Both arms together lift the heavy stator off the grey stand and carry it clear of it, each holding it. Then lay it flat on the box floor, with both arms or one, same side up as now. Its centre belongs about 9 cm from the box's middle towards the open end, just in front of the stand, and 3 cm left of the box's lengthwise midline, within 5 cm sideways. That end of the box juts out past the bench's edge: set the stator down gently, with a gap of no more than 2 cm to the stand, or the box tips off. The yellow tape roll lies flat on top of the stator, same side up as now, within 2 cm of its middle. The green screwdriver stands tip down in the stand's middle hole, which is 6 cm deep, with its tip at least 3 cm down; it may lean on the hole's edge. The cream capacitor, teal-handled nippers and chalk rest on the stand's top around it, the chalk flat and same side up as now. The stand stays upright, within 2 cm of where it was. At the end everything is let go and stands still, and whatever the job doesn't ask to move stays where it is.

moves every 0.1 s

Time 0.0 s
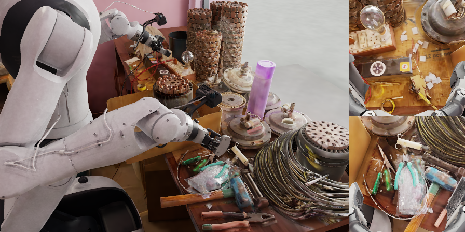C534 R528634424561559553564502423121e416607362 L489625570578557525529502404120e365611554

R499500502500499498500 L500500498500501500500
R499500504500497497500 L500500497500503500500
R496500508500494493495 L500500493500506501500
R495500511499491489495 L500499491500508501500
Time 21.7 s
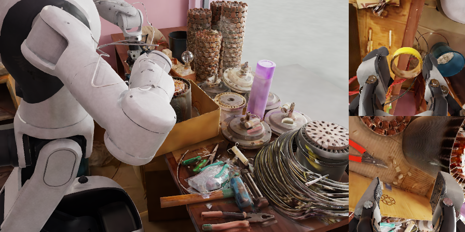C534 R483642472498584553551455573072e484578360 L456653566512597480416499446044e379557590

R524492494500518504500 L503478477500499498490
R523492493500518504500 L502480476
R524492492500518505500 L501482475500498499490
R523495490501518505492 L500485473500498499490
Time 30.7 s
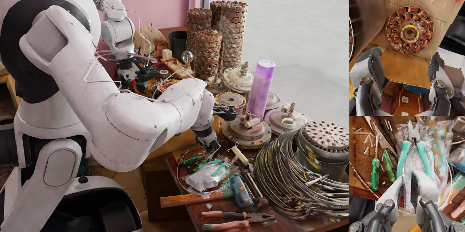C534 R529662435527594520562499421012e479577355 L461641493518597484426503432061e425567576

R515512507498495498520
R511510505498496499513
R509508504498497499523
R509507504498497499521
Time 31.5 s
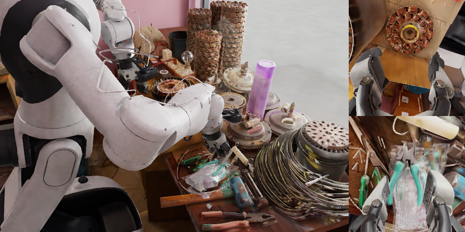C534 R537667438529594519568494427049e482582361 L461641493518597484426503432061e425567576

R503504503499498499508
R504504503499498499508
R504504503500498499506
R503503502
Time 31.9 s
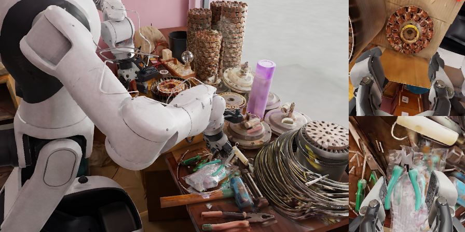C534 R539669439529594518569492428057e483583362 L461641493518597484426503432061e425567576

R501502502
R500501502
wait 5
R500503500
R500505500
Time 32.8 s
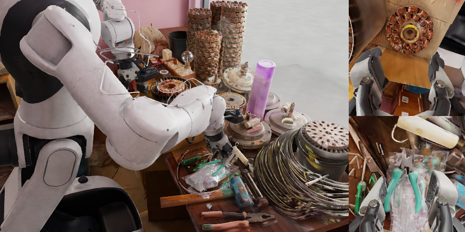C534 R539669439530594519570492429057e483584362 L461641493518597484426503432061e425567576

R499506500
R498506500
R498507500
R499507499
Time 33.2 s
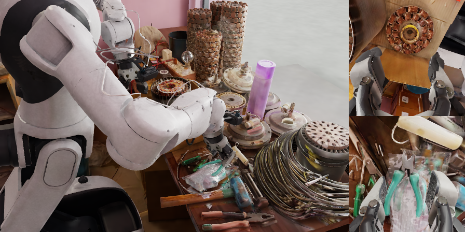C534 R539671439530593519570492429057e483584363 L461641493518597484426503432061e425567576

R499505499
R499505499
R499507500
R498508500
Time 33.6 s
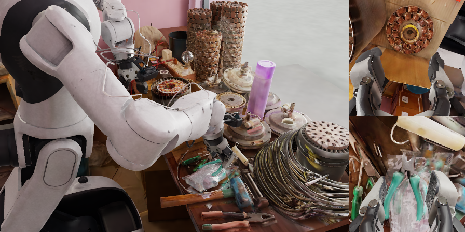C534 R539674439530594519570492429057e483585363 L461641493518597484426503432061e425567576

R498505500
R498505499
R499506499
R499507499
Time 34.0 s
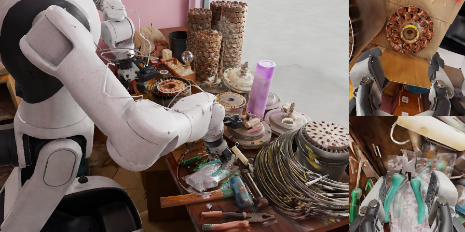C534 R539675439530594519570492429057e483586364 L461641493518597484426503432061e425567576

R499504500
R499502500
hold
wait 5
R499501499499500500460
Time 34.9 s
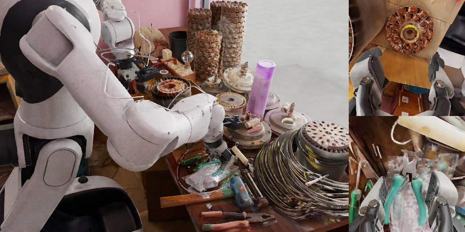C534 R539676439530594519570492429057e483586364 L461641493518597484426503432061e425567576

R499501500499500500460
R499501500500500501460
R499501500500500501460
R500494500500500500460
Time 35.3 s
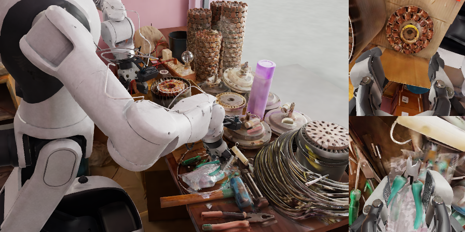C534 R539676439529594518570492429046e483586364 L461641493518597484426503432061e425567576

R500487500500500500460
R501471501
R503459501
R504463502
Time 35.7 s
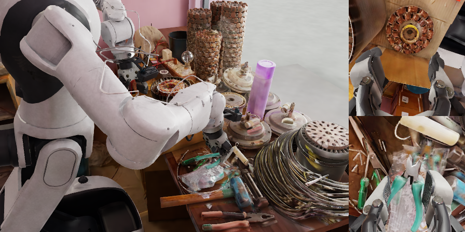C534 R538666439529594518570492429046e483583362 L461641493518597484426503432061e425567576

R504474501
R502488500
R502494500
R501498500
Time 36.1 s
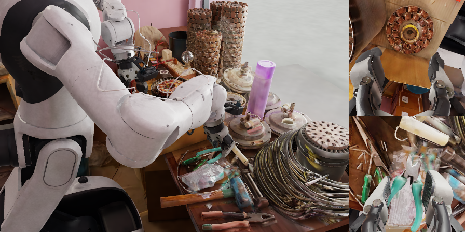C534 R538662440529594518570492429046e483581361 L461641493518597484426503432061e425567576

R501498500
R501498500
R501498500
R501498500
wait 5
R498495502500498500490 L499499506
R495490505501496501490 L499498513500498500500
R490480510502491501490 L499497522500496499500
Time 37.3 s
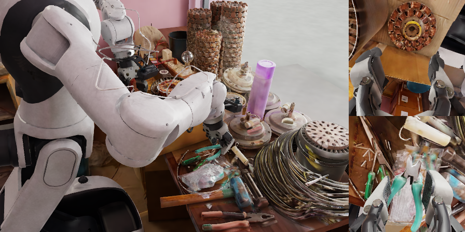C534 R537658441527594520573493432046e483580361 L461641497519597485428503431061e422566578

R487473513502487501490 L498497527499496499500
R491478511501490500490 L498498522
R491477511501490500490 L499498520500497499500
R486473513501487501490 L498497522500497499500
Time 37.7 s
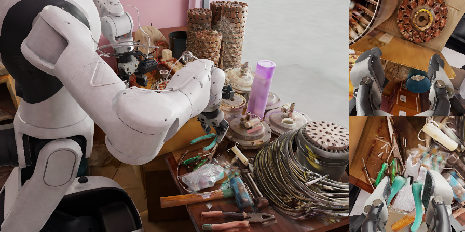C534 R532651445523594525582495443046e483577359 L460640504520597485430503428061e414564583

R488472514502488500490 L498497523500497500500
R487474516502487500490 L498497527500496500500
R484475518502486501490 L498496531499495499500
R490484513502491500490 L499497521500496499500
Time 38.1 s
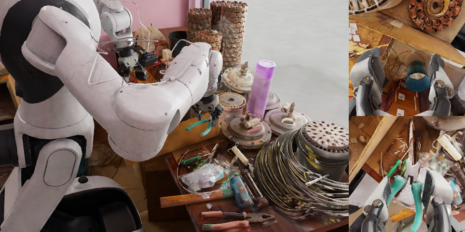C534 R526640451516594531591498459046e484575359 L459639515522596485434503425061e402561588

R489488516502491500490 L499498521500496499500
R483487520501488501490 L498498528499496499500
R479486527502486501490 L497499536500494499500
R479489529502487501490 L496500536500494499500
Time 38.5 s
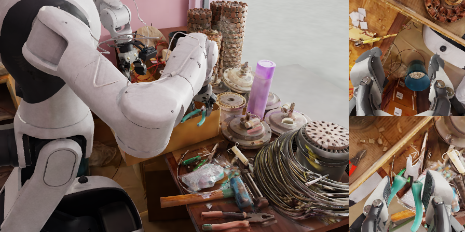C534 R519634459509593535597500475046e487576363 L457638527524596486440503420061e389558590

R478492529502487502490 L496501535499494499500
R477492529502487501490 L495503536500494499500
R477493528502487501490 L495505537500493499500
R477494528502486501490 L494506536500493499500
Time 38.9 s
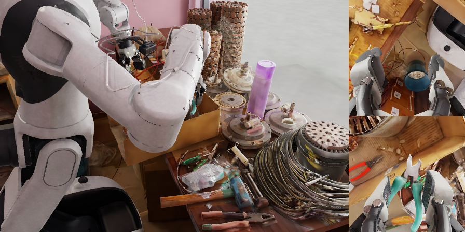C534 R509631470501592538600502494046e491579369 L455639541527595487446504416061e376555590

R477494528502487502490 L493507537500493499495
R478494528502487502490 L493507536500494500495
R478493528502487501490 L493507537500493500495
R478493528501487501490e514495524 L494507537499493499500
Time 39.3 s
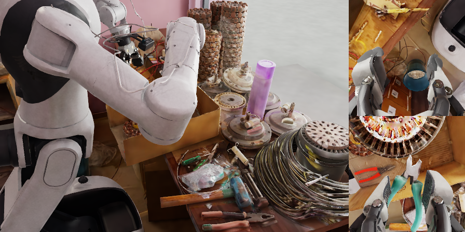C534 R501628480493591540599503510046e495581377 L453641553529595488453504412056e367553589

R477494529501487501490e515492525 L493507537499493499500
R480495529502488500490 L493507537500493500500
R479497529502490501490 L493507536500494500500
R479499530501491501490 L493507536500494499500
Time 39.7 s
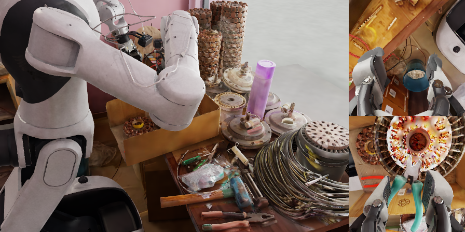C534 R491626492484590540596505527046e500579389 L451643568532594490461503408056e360551586

R479501530501492501490e510495531 L492507537500493499500
R480502530501493501490e510492530 L492507537500493500500
R482503530500494500490 L492507537500493500494
R481503531500494500490 L492507537500493500494
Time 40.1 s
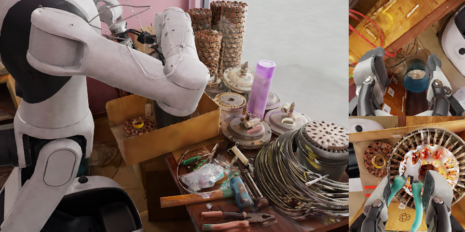C534 R484627502480590539594505535046e503578399 L448645581534594492469503405054e357550585

R486511521500496500490 L492507537499493500495
R493518511 L492507536499493499500
R497519504e501498503 L492507537500493499500
R497515502e502495500 L491508536500494500500
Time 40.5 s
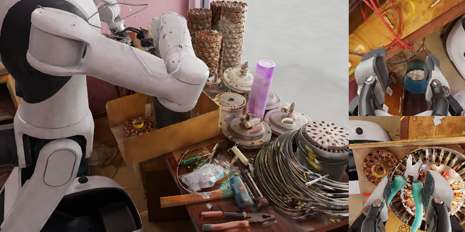C534 R480632508479590539592505538046e503580405 L446647594536593494478503403049e356550585

R500512500 L492507536500494500500
R500511500 L492507536499493500500
R499507500500499501518 L493507535499493500495
R499504499500499501518 L493507536500494500495
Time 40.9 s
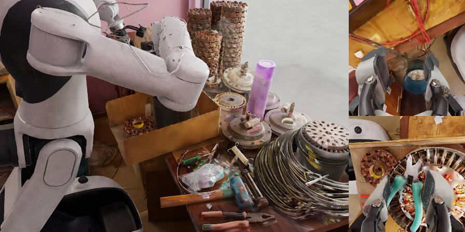C534 R481635508479590539592505539053e503579405 L442650610538593497487502401046e357551585

R499502500500500500516 L493507535500494499500
R499503500 L492507536499494499500
R499497500 L491507535499494500500
R499491500e503490500 L491506536500494500500
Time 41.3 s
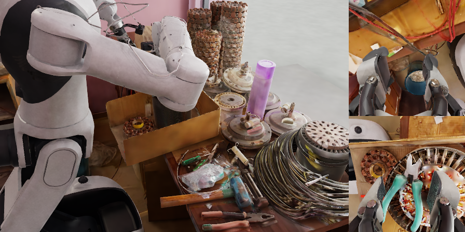C534 R480634508479590539592506538063e503579405 L440652624540592499495500400045e360552586

R499478500e505484500 L491506535500495500500
R501473500 L491505533500495500500
R501479501 L494504522500496500500
R501488501 L494503517
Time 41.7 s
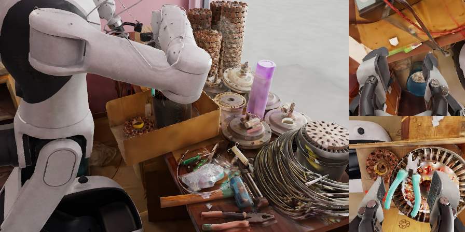C534 R481626508479590539592505538063e505574406 L437653634540591501501500400045e363553588

R500493500 L495503516500498500500
R500494500e503489500 L495503517e504509501
R500495501e503487500 L496503513500498501500e504509500
R501496500 L496503510
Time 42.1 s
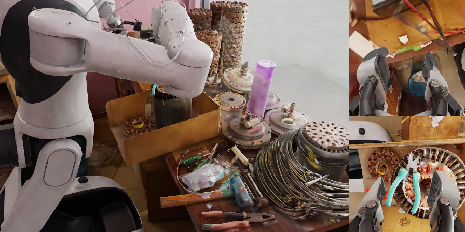C534 R480623508479590539592505539063e506570406 L435654640540591502504500400045e365555588

L497502505
L499501505
L499501506499499500500
L499501507
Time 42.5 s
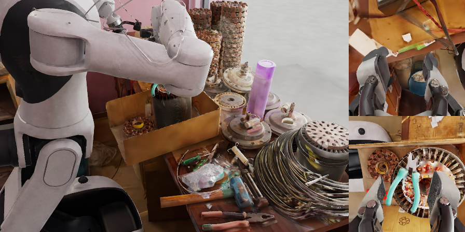C534 R481623508479590539592505539063e506570406 L435654642540592501504500400045e367556588

Re502491499 L498501507
Re502490499 L498501506500499500500
L499501505
L500501502
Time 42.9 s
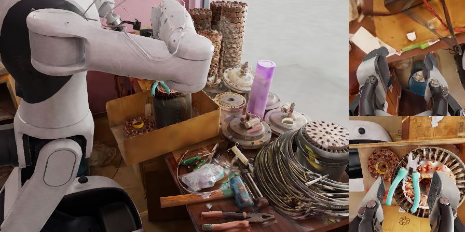C534 R481623508479590539592505539063e506567406 L434654644540592502506500400045e368557589

hold
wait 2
R504502495
R509503490500500499500 L501501500
R517505482499500497495 L501501500
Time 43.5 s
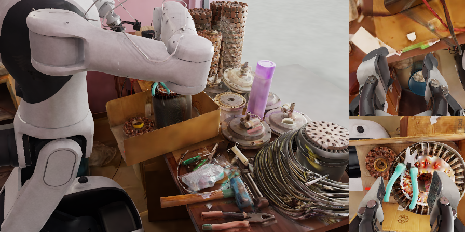C534 R483624506480590539592504539062e506567403 L434654644540592502506499400045e368557589

R522506476498500496495 L500501500
R525507474498501496493 L500502500
R525507474498501496500 L500503499500501500500
R524507473498501496494 L501503499
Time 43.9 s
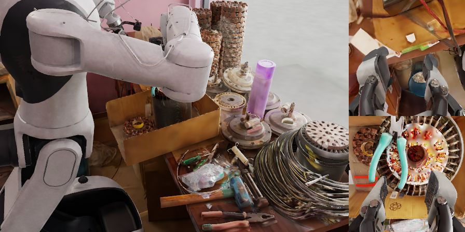C534 R493627496485592537593500538055e505566394 L435655644541591501505499400045e368558589

R525507473498501496500 L500504500
R525507474498501497494 L500505499500501500500
R524507474498501497500 L499505499
R525507474498501496494 L499506499501502501500
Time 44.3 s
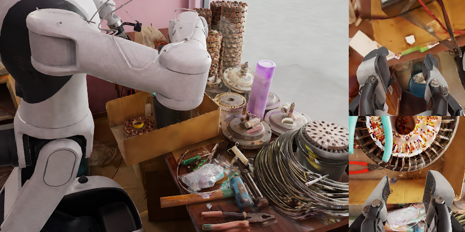C534 R502629486489593534593497537049e503566386 L435656644541591501504499400045e369558589

R525506474498501496500 L500506499
R525506474499501496494 L500507498
R526507474499501496500 L500507499500502500500
R525508473498501496494 L500507499
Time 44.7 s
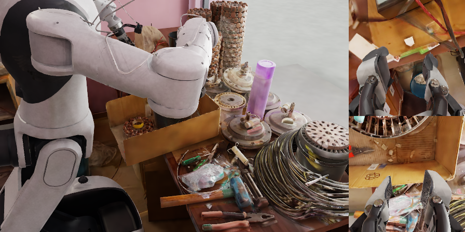C534 R513632475496594533593491536041e499565377 L436658643541591500501500400045e370559589

R524508473498501497500 L500507499
R524508473498502497494 L500507499500502501500
R525509473498502497500 L500507499
R524512475498501497495e492508489 L500507499
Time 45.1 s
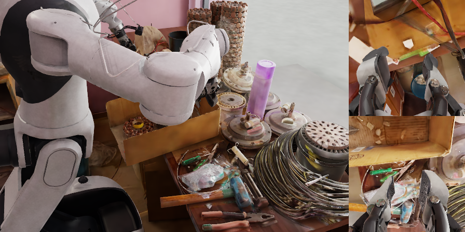C534 R522634466501595531593488535035e497565372 L437660643541591500500500400045e372561589

R525514476498501497500e493510491 L500507499500502501500
R524517479498501497500 L500507499
R524519480498501497500 L500506500
R523521481 L499506499500501501500
